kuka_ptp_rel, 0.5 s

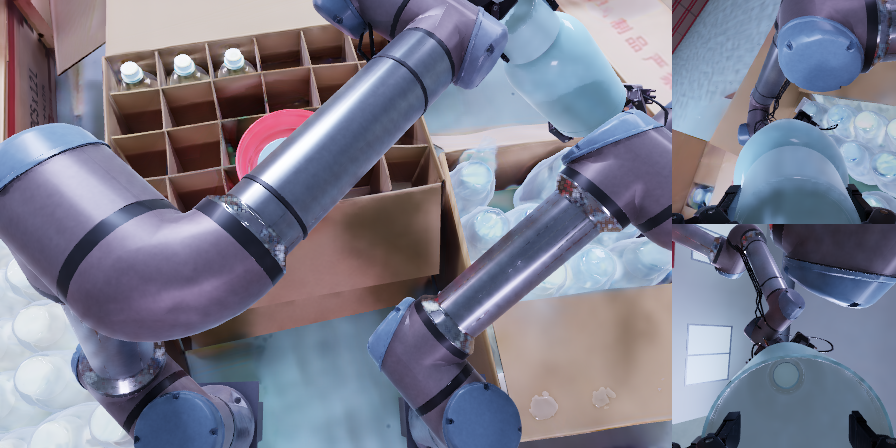R joints 37 -30 62 21 -59 -124, 510 -438 643, 10 72 69, -9 -68 73, 85. L joints 48 -69 72 -124 -128 -79, 528 -297 773, -9 -73 -67, -49 62 -61, 83. Camera 36 -1 1291, 36 -2 -93, -3 -100 1

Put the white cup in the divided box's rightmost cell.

R: PTP_REL {A1 0.00, A2 0.01, A3 0.01, A4 0.04, A5 0.04, A6 0.11}
R: GRIP(87.6)
L: PTP_REL {A1 -0.13, A2 -0.02, A3 0.20, A4 -1.08, A5 0.33, A6 -47.18}
L: GRIP(64.6)
